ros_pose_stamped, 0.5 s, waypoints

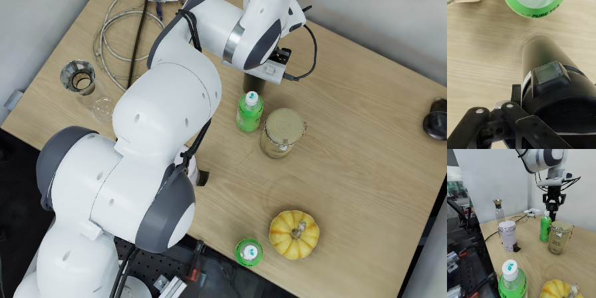R 661 -108 198, 1 -1 -100, 2 100 -1, 67. Camera 181 -193 1230, 23 8 -97, 35 -94 0
pose: {position: {x: 0.6606, y: -0.1078, z: 0.1979}, orientation: {x: 0.009, y: 1.000, z: -0.004, w: 0.007}}
gripper: {position: 0.0666}

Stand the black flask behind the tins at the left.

pose: {position: {x: 0.6930, y: 0.0159, z: 0.2168}, orientation: {x: 0.012, y: 1.000, z: -0.003, w: -0.002}}
gripper: {position: 0.0267}
